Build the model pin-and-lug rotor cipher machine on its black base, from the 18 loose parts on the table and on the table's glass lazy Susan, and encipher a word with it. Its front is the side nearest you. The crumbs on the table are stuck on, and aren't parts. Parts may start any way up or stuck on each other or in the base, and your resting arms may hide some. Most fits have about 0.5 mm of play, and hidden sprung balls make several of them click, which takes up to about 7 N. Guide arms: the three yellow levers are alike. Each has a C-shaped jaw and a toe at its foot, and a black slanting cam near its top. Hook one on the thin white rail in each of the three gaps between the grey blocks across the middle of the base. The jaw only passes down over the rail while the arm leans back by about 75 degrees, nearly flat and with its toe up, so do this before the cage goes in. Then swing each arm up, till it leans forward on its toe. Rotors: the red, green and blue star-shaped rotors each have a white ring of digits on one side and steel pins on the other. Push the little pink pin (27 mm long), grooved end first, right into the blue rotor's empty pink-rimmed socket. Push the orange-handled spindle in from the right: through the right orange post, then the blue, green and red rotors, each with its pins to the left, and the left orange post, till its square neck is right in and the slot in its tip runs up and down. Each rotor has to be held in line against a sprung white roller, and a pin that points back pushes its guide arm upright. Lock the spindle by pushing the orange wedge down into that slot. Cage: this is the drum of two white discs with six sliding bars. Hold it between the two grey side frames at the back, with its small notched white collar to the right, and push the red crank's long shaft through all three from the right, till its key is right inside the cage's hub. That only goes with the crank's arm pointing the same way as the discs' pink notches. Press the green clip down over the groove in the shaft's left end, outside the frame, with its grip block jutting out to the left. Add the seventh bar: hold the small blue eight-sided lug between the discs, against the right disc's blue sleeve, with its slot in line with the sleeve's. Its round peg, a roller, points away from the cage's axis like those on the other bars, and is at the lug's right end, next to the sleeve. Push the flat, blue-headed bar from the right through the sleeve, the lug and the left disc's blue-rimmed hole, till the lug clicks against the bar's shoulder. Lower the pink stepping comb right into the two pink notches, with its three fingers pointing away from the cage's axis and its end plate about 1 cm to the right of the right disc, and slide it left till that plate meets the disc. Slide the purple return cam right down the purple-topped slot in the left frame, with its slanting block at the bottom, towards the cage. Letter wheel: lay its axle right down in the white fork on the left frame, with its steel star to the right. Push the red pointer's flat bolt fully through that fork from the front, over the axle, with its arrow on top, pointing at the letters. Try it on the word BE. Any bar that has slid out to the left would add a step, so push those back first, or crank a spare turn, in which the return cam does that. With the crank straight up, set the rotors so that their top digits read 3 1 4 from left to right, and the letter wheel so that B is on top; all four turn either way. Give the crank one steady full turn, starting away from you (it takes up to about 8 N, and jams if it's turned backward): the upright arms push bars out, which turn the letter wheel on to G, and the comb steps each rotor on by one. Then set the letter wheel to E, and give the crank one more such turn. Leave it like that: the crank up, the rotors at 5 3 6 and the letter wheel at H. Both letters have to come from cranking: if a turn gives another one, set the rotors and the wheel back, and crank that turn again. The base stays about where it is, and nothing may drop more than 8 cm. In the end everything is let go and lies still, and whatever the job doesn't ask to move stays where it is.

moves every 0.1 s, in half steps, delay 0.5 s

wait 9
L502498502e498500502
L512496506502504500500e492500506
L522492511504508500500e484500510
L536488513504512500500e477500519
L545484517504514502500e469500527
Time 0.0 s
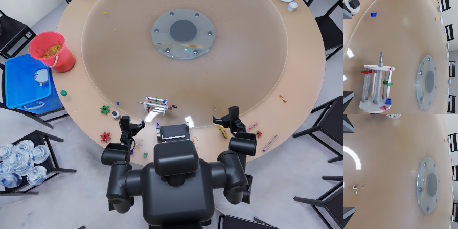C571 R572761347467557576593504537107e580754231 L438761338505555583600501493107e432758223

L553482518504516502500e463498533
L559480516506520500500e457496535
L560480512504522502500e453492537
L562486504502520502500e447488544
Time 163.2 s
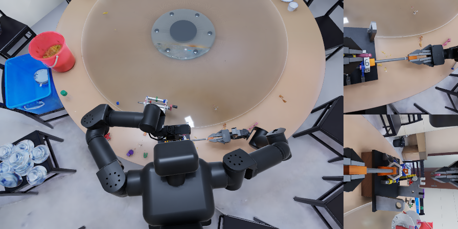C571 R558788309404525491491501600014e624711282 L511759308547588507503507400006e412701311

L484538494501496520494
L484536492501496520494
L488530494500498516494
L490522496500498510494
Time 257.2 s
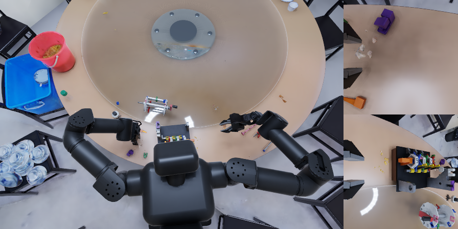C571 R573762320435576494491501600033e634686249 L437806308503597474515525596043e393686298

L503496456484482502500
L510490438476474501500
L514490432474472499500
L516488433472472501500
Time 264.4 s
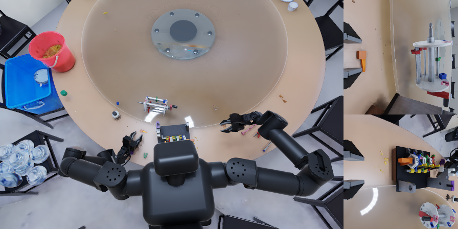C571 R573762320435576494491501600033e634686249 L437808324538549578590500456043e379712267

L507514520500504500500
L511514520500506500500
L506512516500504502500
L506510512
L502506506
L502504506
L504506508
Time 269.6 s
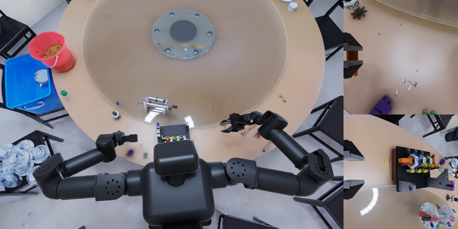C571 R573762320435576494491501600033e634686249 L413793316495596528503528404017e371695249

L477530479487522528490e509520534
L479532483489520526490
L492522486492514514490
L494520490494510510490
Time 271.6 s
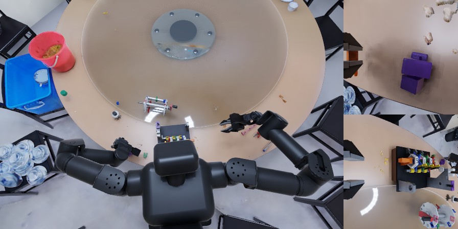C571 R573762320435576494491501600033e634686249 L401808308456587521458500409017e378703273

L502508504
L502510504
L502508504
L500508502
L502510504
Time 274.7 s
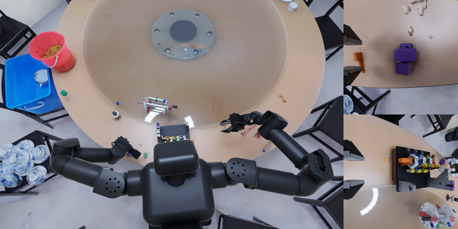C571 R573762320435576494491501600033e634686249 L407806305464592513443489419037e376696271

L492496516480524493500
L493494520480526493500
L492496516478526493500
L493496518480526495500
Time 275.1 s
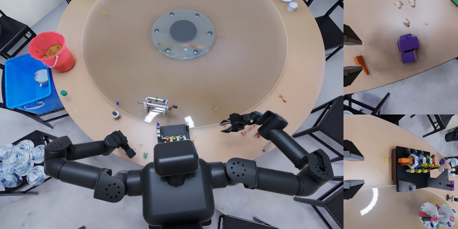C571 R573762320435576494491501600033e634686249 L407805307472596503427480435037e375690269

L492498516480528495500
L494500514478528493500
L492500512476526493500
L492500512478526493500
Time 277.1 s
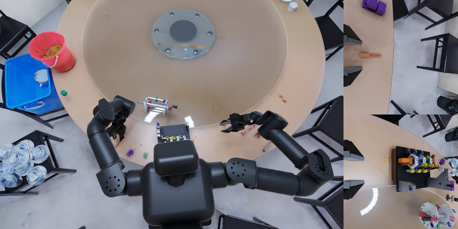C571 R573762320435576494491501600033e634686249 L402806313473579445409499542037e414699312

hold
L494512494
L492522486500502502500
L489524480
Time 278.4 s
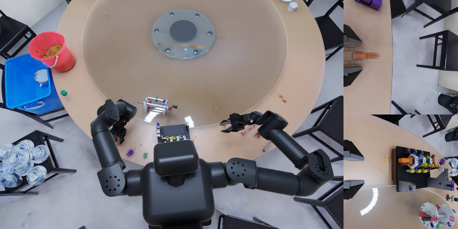C571 R573762320435576494491501600033e634686249 L401812310472579445410499545037e417701313

L496502496
hold
hold
hold
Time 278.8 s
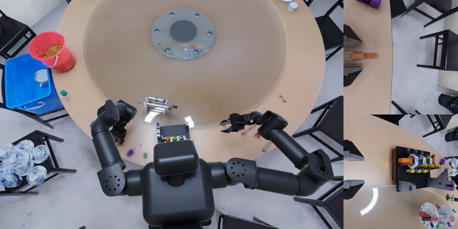C571 R573762320435576494491501600033e634686249 L401813309472579445411499545037e416702313

hold
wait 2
L500502500500498500462
L500500500500500500462
L500502500500500500475
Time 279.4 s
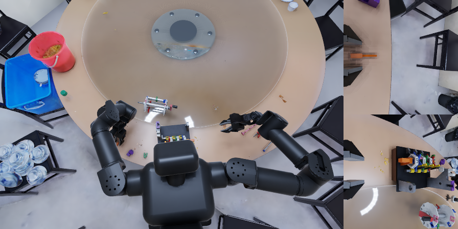C571 R573762320435576494491501600033e634686249 L400814308472579445411499545037e416702313

L502500500500500500493
L502500500500500500493
L502500500500502500493
hold
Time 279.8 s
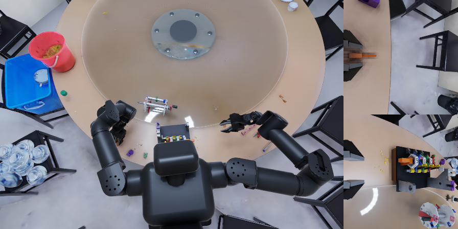C571 R573762320435576494491501600033e634686249 L400814308472578445410499544016e416702313

hold
hold
hold
L502480502
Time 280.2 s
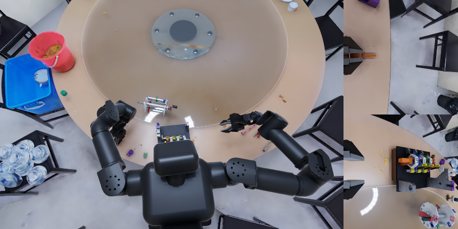C571 R573762320435576494491501600033e634686249 L400813308472578445410499544008e416702313

L502460502
L516436502506504492492
L532420499512508484492
L550414503517512475492
L562416502519514471492e443398456
L566422500519516469492e448412450
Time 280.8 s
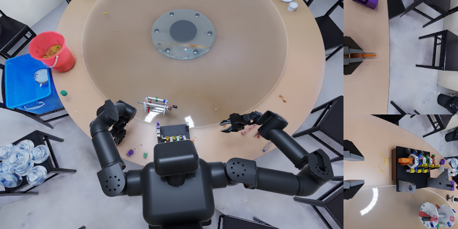C571 R573762320435576494491501600033e634686249 L400811308472578445411499545008e414699312

L560426500519516471492
L560434500521516471492
L562440502521518471492
L564444500521518471492
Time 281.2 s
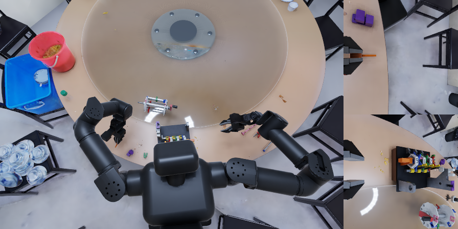C571 R573762320435576494491501600033e634686249 L407796307478586454414506551008e404683307

L566448500521516471492
L564452498519516471492
L562456498519516471492
L562462498521516471492
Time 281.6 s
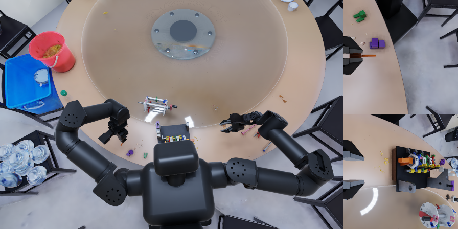C571 R573762320435576494491501600033e634686249 L420782306492594468423515562008e393669296

L562468498521516471492
L562472496519518471492
L562476496519518471492
L562482496519516471492
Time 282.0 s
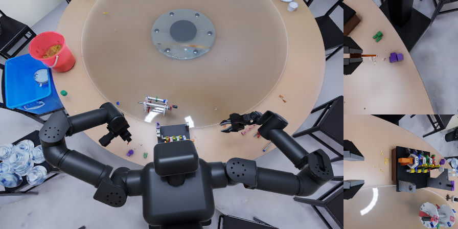C571 R573762320435576494491501600033e634686249 L433772306509598481435520574008e384667283

L562486496519516471492
L562490494519516471492
L562496490517516471492
L560504486515516472492
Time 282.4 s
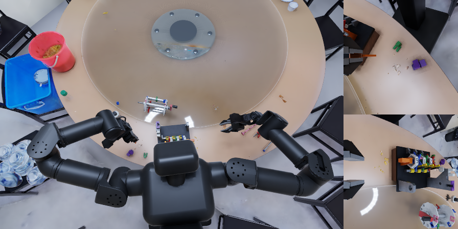C571 R573762320435576494491501600033e634686249 L445766305528596493450521584008e378671273

L560510486515516472492
L560516486515516472492
L558522484513516474492
L532518485506508486492
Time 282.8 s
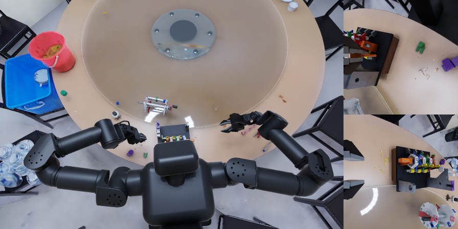C571 R573762320435576494491501600033e634686249 L458763305547588503465516592008e374678264

L522520489504506490492e502518506
L530520497510508486492
L528522493506506486492
L522520493504506490492
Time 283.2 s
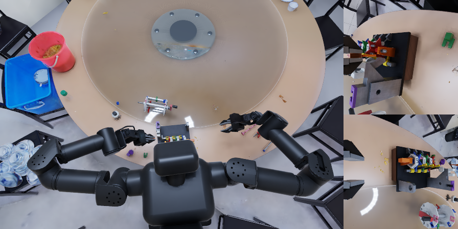C571 R573762320435576494491501600033e634686249 L471765304565575508479508598008e372685261

L510514496
L506514498502502498492
L506514500
L504516498500502498492
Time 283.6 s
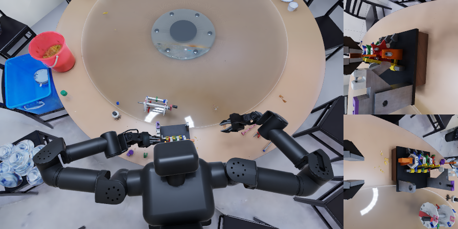C571 R573762320435576494491501600033e634686249 L478768303573567508486503599008e373688263

L504514498
L504514498502500498492
L506514498502502496492
L504514498
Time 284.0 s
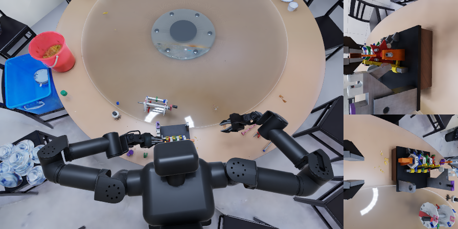C571 R573762320435576494491501600033e634686249 L481770302576564508489501599008e374689266

L500510500
L500504500
hold
hold
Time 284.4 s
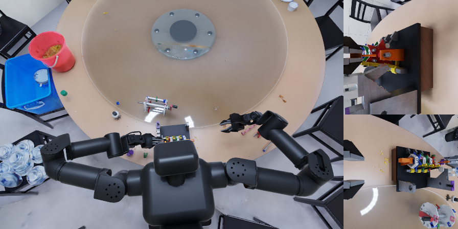C571 R573762320435576494491501600033e634686249 L482772302578562508490500600008e375690269

L498506502
L498510504
L498512504
L500510502
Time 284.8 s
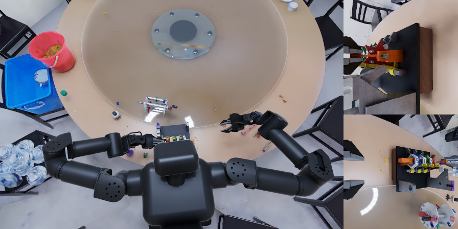C571 R573762320435576494491501600033e634686249 L483774302578562507491500600008e375690270

L500510502
L498510502
L498506502
hold
hold
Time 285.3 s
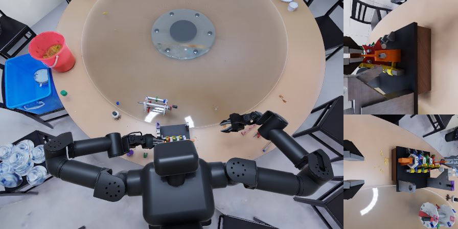C571 R573762320435576494491501600033e634686249 L483775302578562507491501600008e376691271

hold
L500506502
L500510502502500502492
L500508500
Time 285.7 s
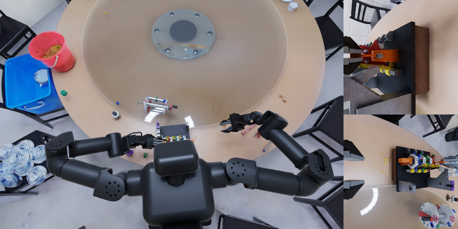C571 R573762320435576494491501600033e634686249 L483777302578562507491501600008e376691272

L500508500
L498510500
L500508500
hold
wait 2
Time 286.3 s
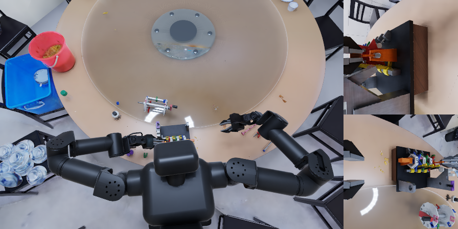C571 R573762320435576494491501600033e634686249 L483778302578562507491500600008e376691273

hold
L500500502500500500514
hold
hold
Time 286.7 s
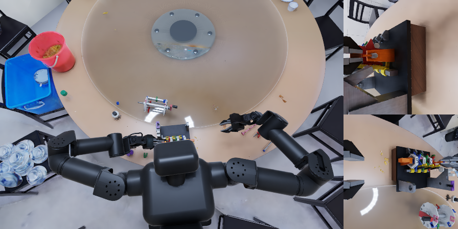C571 R573762320435576494491501600033e634686249 L483779302578562507491500600008e377692274

L500500498500500500493
L500500498500500500491
L500500500500500500493
hold
hold
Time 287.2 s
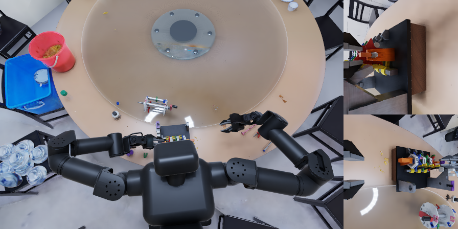C571 R573762320435576494491501600033e634686249 L483779302578562508491500600019e377692274

hold
hold
hold
hold
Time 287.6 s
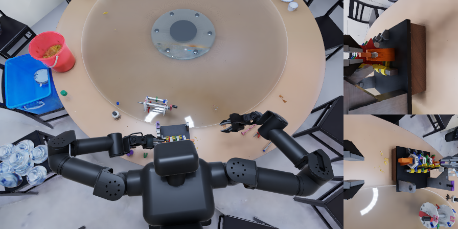C571 R573762320435576494491501600033e634686249 L483779302578562508491499600012e377692274

L490492498
L480484497
L466474499
L460468499
L476480503
L494494504
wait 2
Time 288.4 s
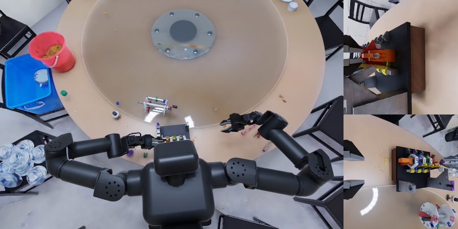C571 R573762320435576494491501600033e634686249 L480777302578562507491500600011e375691269

L502484500498500512489
L506470500497500522489
L516456506501502528500
L514460506501504534500
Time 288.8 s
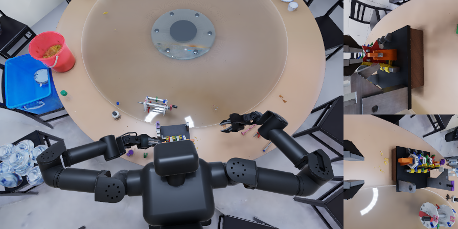C571 R573762320435576494491501600033e634686249 L476774302578562508490500600011e372691261

L516468504501506536500
L514476506501504536500
L514484506501504536500
L514492510501504536500
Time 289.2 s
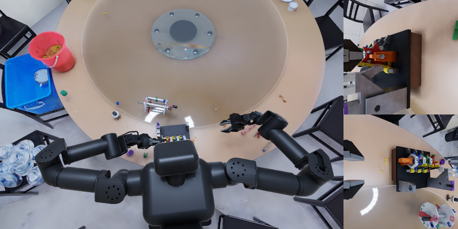C571 R573762320435576494491501600033e634686249 L476771301570571506489502599000e374687265

L514502510501504536500
L514508510501504536500
L514518508499502536500
L514522508499502532500e612486561
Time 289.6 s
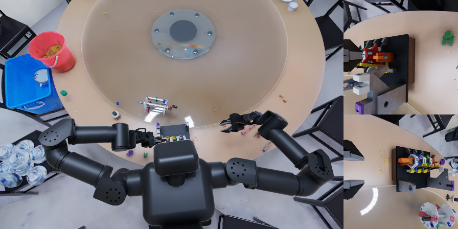C571 R573762320435576494491501600033e634686249 L479766301549587504489502599000e385674285

L510516504499502520500e569500534
L508514502498502512500
L506516502500500512500
L506514502500500510500
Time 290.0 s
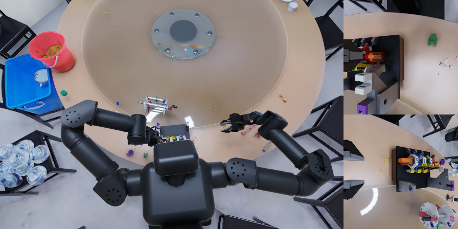C571 R573762320435576494491501600033e634686249 L481768301524597502490500599000e405663304

L502514502498500510500
L500514502498500510500
L502512500500500508500e520522513
L502512500500500508500e516528514
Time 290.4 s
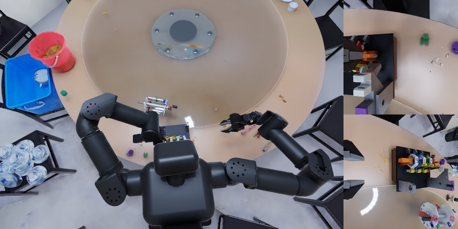C571 R573762320435576494491501600033e634686249 L482771302509600501491499600000e421662312

L506510498498500506500
L504504500
hold
hold
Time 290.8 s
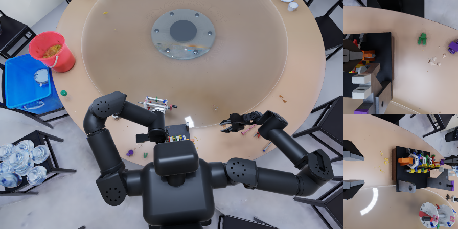C571 R573762320435576494491501600033e634686249 L483774302502600501491499600000e428662314

hold
L502510502
L502520500
L500516498
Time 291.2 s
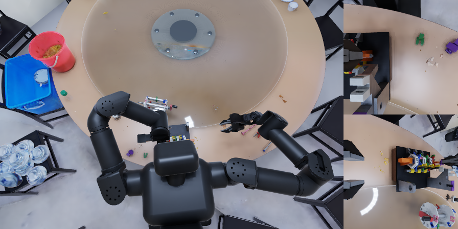C571 R573762320435576494491501600033e634686249 L483775302499600501491499600000e431666316

L498514498e490532506
L500514502e488538506
L504512498
L502510500
L500512500
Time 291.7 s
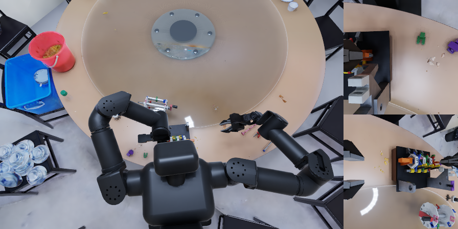C571 R573762320435576494491501600033e634686249 L483777302499600501491499600000e431668317

L500512500
L500512500e494532504
L500508500e492528502
L502504498
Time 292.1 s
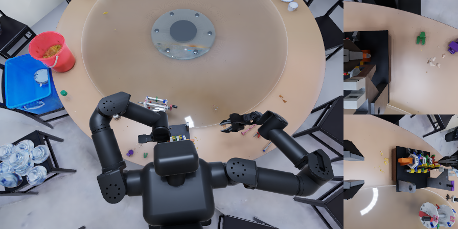C571 R573762320435576494491501600033e634686249 L483780302498600501491499600000e430673318

L500504498
L500504498
L500504498
L500504498
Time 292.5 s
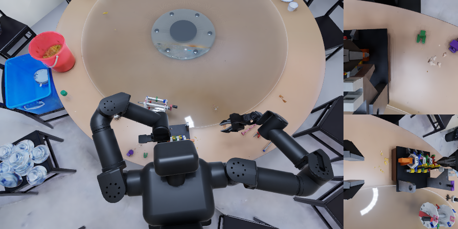C571 R573762320435576494491501600033e634686249 L483782302498600501491499600000e429675318

L500504498
L500504498
L500504498
L500504498
L500504498
L500504498
L500504498
L502484498500500500531
L502464498500500500531
L519452523500496492523
L537450545502492484506
L544468561503490478500e466508491
L542486563501490478500e468526495
L540496559499488478500
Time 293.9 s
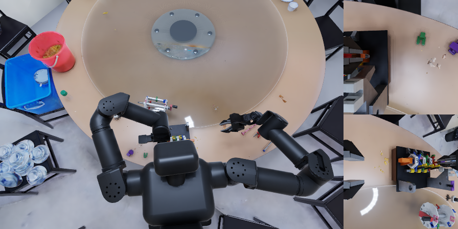C571 R573762320435576494491501600033e634686249 L483780302498600500491499600016e428676318

L527496539500492486500
L523496541500494486500
L530496557501496482500
L530494567503494480500
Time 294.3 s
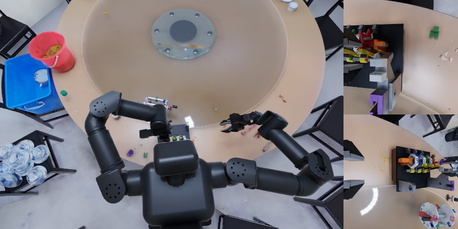C571 R573762320435576494491501600033e634686249 L490772311510600501486500599030e423673316

L519496541502496486500
L513496544502498486500
L516494560503500482500
L514492572503498480500
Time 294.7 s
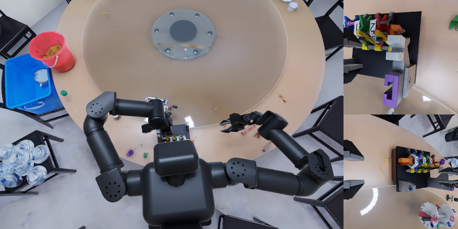C571 R573762320435576494491501600033e634686249 L497771321522598502481502598030e420677315

L507496544502498488500
L497496546504500490500
L498494560504506486500
L490496572506504486500
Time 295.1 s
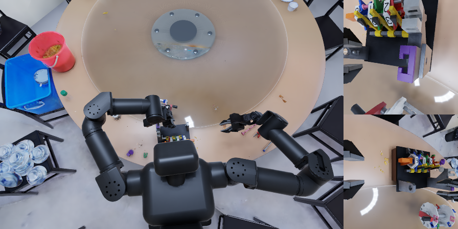C571 R573762320435576494491501600033e634686249 L501770332533594504480503598030e417680314

L491500544504502492500
L479504541502506494500
L470506553504512492500
L458508563506510492500
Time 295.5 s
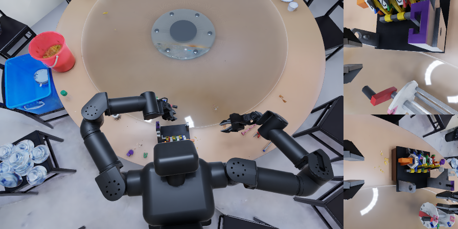C571 R573762320435576494491501600033e634686249 L503769344544590506482503598030e414681313

L473508537504506496500
L463512529502508500500
L449516532502516502500
L433522540504514504500
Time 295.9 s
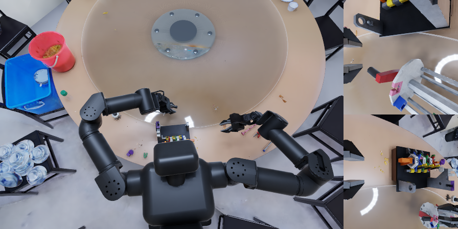C571 R573762320435576494491501600033e634686249 L500768355551586506488501599030e411683312

L459516523502508502500
L456520513500508506500
L442528512498514508500
L434532514498514508500
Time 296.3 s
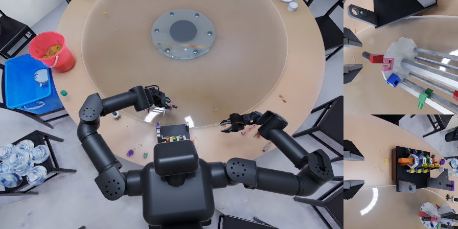C571 R573762320435576494491501600033e634686249 L493769364554584504496498600030e409684311

L452524509500508506500
L466524503498506506500
L470526499498506506500
L474526499498506506500
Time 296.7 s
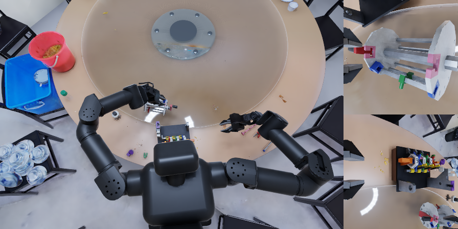C571 R573762320435576494491501600033e634686249 L483772368551586500506496600030e408685310

L478522497498506506500
L482518499498504506500
L486514496
L490512498500502502500
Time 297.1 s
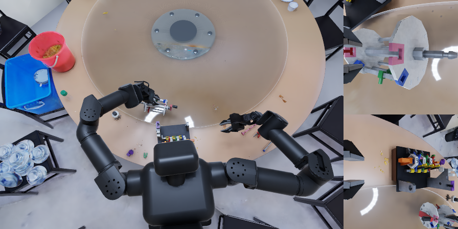C571 R573762320435576494491501600033e634686249 L474777370548588497512497599030e407687310

L490512498500504502500
L488512498
L488512498498502502500
L490510496
